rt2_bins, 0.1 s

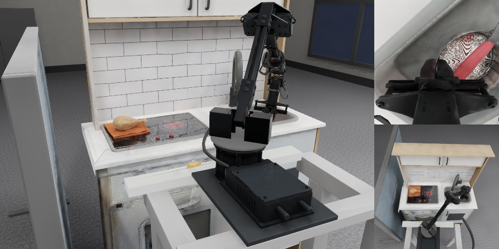R 309 -287 53, 2 9 -100, 58 81 8, 5. Camera -466 283 391, 87 -34 -36, -36 -93 0

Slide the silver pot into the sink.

0 128 128 124 128 128 128 255
